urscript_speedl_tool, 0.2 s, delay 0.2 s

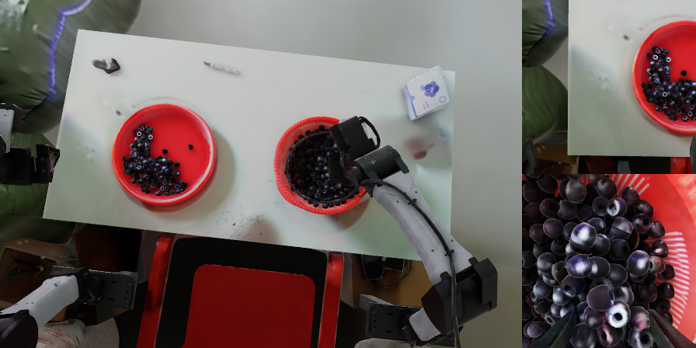R 197 954 185, 0 98 21, 100 -1 6, 46. L -431 752 174, 3 88 47, 100 1 -8, 98. Camera 1060, 0 98 17, 100 0 0

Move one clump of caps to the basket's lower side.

speedl(in_tool([0.070, -0.047, -0.060, 0.00, -0.01, -0.12]), a=5) # right
rq_move(149) # right
speedl(in_tool([0.000, 0.000, 0.000, 0.00, 0.00, 0.00]), a=5) # left
rq_move(0) # left
